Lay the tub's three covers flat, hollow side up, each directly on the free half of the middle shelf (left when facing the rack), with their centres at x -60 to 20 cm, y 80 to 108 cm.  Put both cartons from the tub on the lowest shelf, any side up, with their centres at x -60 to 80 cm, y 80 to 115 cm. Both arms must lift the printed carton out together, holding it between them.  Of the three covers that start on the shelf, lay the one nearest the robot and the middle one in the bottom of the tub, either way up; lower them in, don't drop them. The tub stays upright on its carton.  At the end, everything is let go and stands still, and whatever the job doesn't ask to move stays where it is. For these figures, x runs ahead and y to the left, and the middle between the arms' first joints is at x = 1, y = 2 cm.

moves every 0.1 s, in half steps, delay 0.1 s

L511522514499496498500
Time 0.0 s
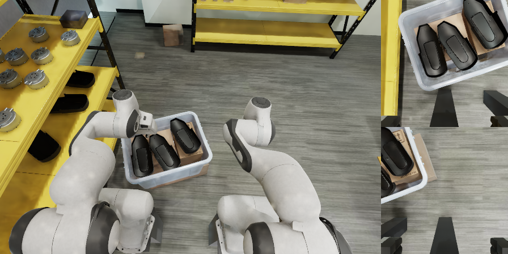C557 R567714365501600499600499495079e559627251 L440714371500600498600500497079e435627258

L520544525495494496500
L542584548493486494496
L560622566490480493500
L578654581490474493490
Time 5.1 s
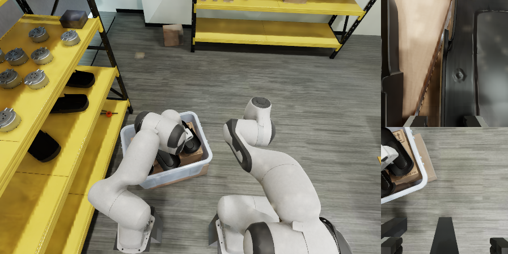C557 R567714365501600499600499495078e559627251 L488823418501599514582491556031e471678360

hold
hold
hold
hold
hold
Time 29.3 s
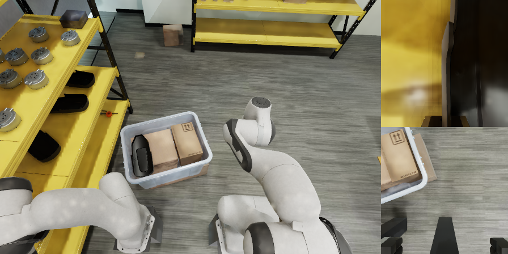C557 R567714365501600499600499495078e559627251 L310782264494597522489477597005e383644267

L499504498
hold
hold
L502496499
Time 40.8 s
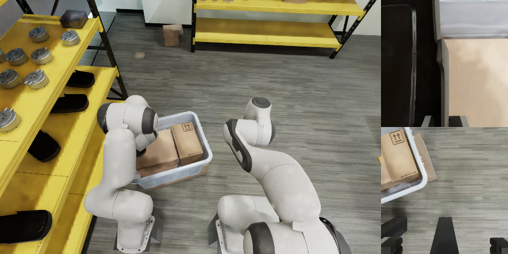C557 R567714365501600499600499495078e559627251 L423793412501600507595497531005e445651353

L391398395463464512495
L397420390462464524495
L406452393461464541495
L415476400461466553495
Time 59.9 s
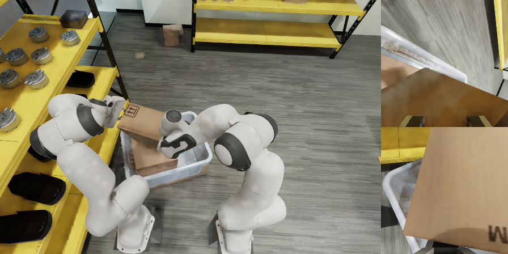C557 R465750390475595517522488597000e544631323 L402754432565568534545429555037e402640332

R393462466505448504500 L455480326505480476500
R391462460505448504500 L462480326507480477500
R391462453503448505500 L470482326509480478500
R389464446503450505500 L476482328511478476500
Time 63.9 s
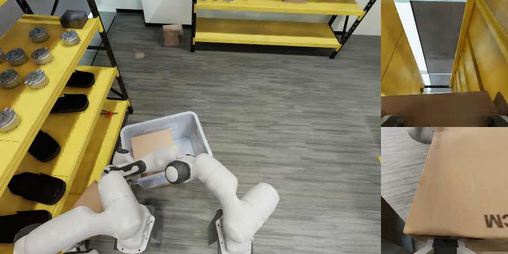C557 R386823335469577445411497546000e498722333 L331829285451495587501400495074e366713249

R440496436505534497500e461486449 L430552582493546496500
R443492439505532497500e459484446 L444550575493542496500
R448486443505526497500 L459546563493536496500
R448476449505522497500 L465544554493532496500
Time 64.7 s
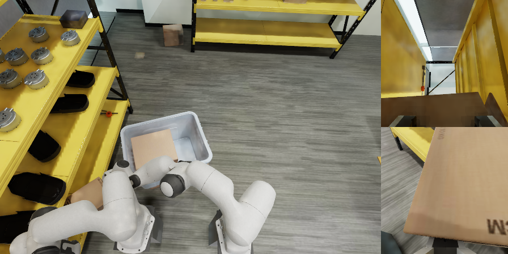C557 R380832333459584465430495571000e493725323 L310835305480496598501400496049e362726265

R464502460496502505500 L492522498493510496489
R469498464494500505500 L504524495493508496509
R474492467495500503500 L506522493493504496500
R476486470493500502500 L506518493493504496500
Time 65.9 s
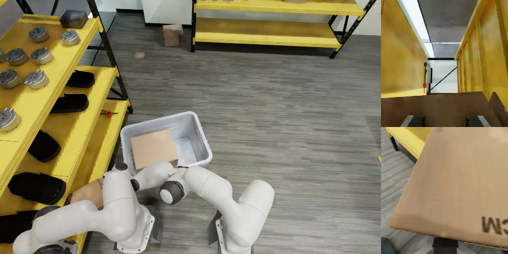C557 R377834331457584466431494572000e492730318 L307837305484498599500400498035e363730266

R486490475 L511510499
R488490476 L511510499
R488490476 L511510499
R488490476 L511510499
R488490476 L511510499
R488490476 L511510499
R488490476 L511510499
R488490476 L506510493496500499500
R488490476 L501510488497496497500
R488490476 L495508482497494497500
R488490476 L490508476497490497500
R488490476 L483506472496486499500
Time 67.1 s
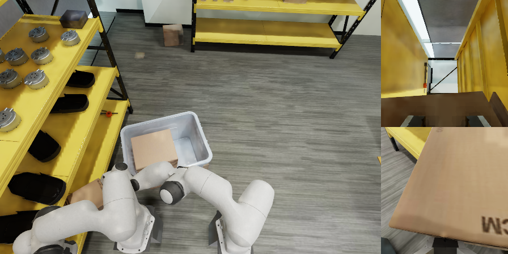C557 R376834331457584466431495572000e492730318 L307837305484498599500400498035e363730266

R488490476 L478504469496484499500
R491492481 L488504449500480494500
R495494490 L501504432505478491500
L509508405513464479500
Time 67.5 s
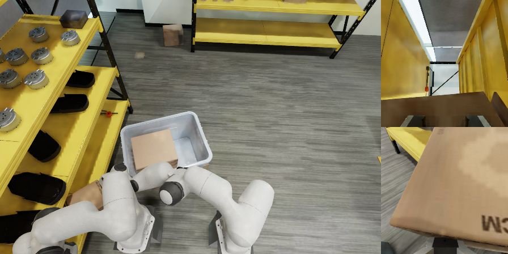C557 R375833328457583464431495572000e492730317 L306838301480500598499400499035e364730264

R501498504 L514512383522450469500
R504502507 L511512376528438460500
R508506509 L504510374534430456500
R510506509 L497506382535426452500
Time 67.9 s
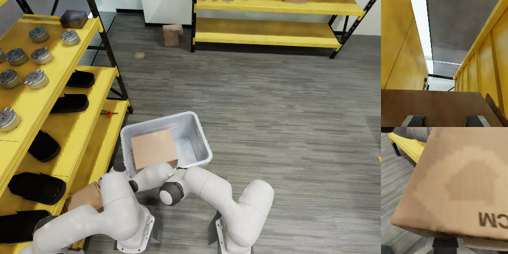C557 R374832327456582464431495572000e491730317 L309842287460497592484402490035e368732256

R508506509 L490500393537426452500
R508506509 L493498404538430449500
R507506506 L497500410537432444500
R505504506 L525490430539450438510
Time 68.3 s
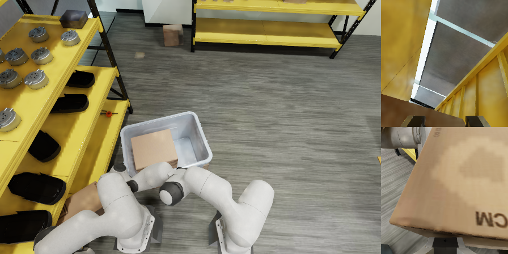C557 R374832327457583464431495572000e491730317 L311846272432494573469412464035e373733248

R503502503 L553478449542468435510
L586460492536504440514
L609446526532532447508
L629444557525550451513
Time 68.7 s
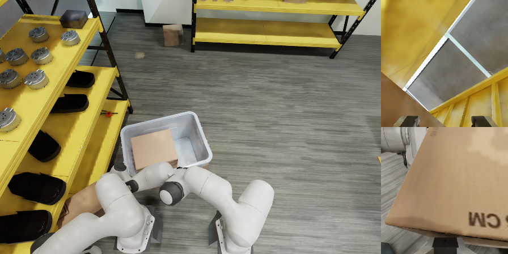C557 R375832328457583464431495572000e492730317 L321848270425501566451433445048e375729243

L639446572522556452509
L634464569516536438513
L627480558511518426509
L605496541503494420513
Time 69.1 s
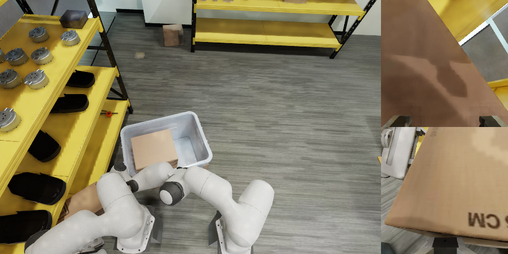C557 R375832328457583464431495572000e492730317 L342846281445507584423456453061e372723245

L586502525495480417509
L554502514488470426512
L533500510488468434508
L504492516488472449506
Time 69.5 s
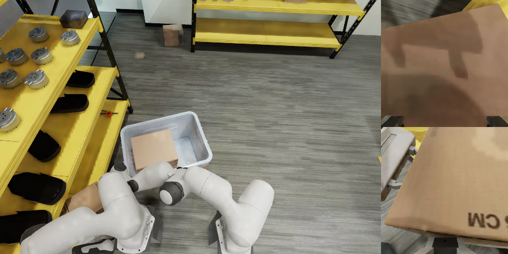C557 R375832328457583464431495572000e492730317 L357851288448526581415488449074e368718249

L483488524490478462500
L477482514491484474500
L479478500492488483500
L485478487493490488500
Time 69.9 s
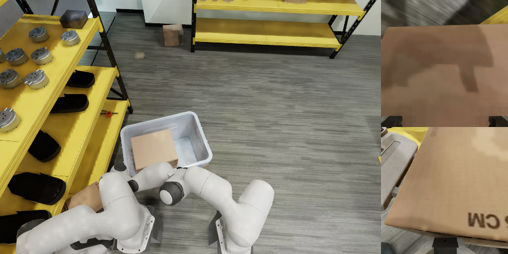C557 R375832328457583464431495572000e492730317 L357852294447537576418500443076e365715252

L487478480494492492500
L490480478494492492500
L490480478494492492500
L491480481495492494500
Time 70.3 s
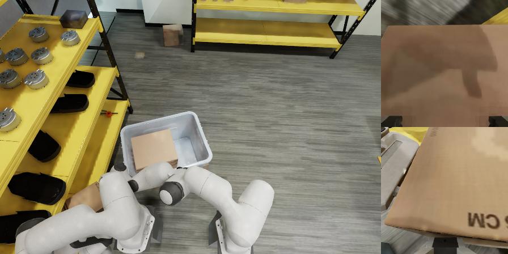C557 R375832328457583464431495572000e492730317 L357852294447539575419502442076e365714252

L492482485497496497500
L494488492
L499496496
hold
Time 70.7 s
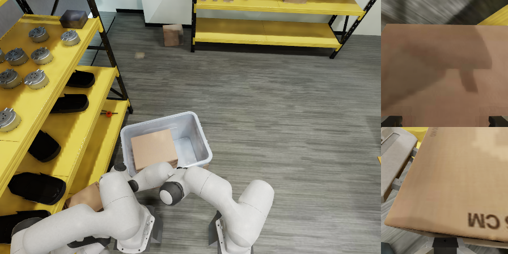C557 R375832328457583464431495572000e492730317 L355849292446541573420502440076e364710252

L502506501
L501508502
L499508502
L499508502
L499508502
L499508502
L499508502
L499508502
L491508502
L482508503
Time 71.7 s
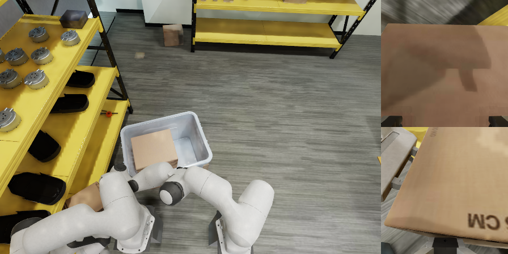C557 R375832328457583464431496572000e492730317 L356849291446542573420503440076e364709252

R500498500 L472506504
L465504506499500502500
R500496500499500502500 L464504508
R500496500 L466504509
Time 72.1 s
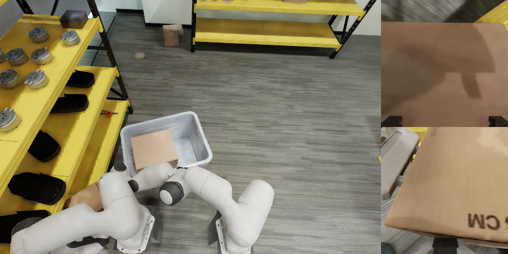C557 R375833328457583464431496572000e492730317 L352849291445541573420501440076e364710252

R500494500 L468504518499502502500
R498494499497500503500 L469504526
R498494499e493490496 L465504540499502504500
R498494499e493490494 L462504551498502506500
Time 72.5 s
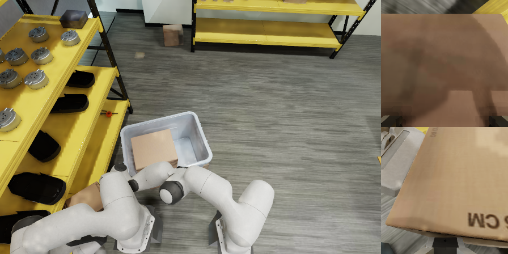C557 R375832328457583464432496573000e492729318 L348849293445540573420500440076e363710254

R498496499 L453504567497502510500
L447506580496504513500
R499498498499498502500 L447506589495504515500
L448508593497504516500
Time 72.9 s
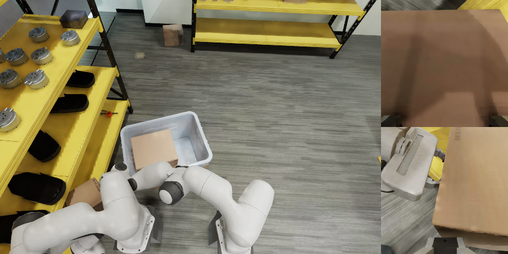C557 R375831328456582463431496573000e491728318 L341849302443538573421497439076e362711257

R507488506 L450508592497504516500
R513478514 L451508590495504515500e485522552
R531448536497504495500 L453508590495504515500e484520556
R550424556497506489500e506374566 L454506593496504513500
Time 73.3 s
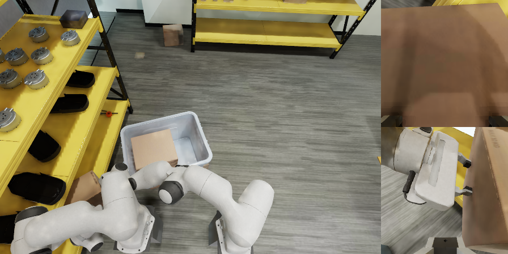C557 R375830329455581463431495573000e491725319 L334849315441534573421491440076e360713263

R577406585494512477500e513342575 L457504596496504513500
R597394604495516467500 L457504596495504515500
R615396611494522457500 L462504595495504515500
R625404608490528449500 L462506595495502515500
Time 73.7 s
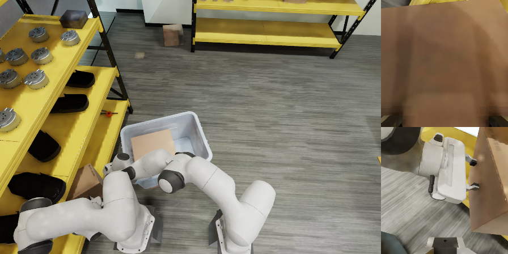C557 R383819342460585466436500577000e492708327 L328849328440531574421486441076e358715271

R630416603489536445500 L464506596495502515500e493524565
R629428599489540445500 L463506598495502515500e494524571
R629438594493546446500 L466506601498504514500
R627444592495550446500 L466502602497504516500
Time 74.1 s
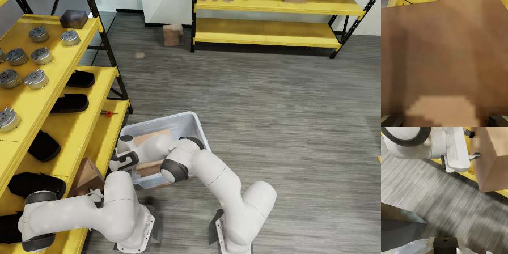C557 R404805365480593469455519587000e497688333 L323849343438528573421481441076e357719280

R631450586496556449500 L468500603499504516500
R634454583498558449500 L469502599497502516500e504524572
R639456574503562455500 L469504597497502516500e507524575
R643456567506566458500 L471504600497504516500
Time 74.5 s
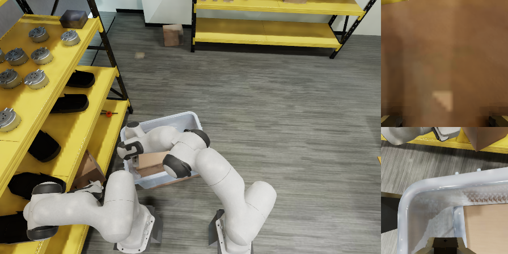C557 R422798379492596472483527595000e500678334 L320849356437525574422477442076e357721289

R651456555513570464500 L473500605497504516500
R654454543515574469500e544404486 L473500605497502516500
R656454531521578477500e548400479 L474500601498502514500e517526576
R654456522524578482500 L475502599498502514500e521526579
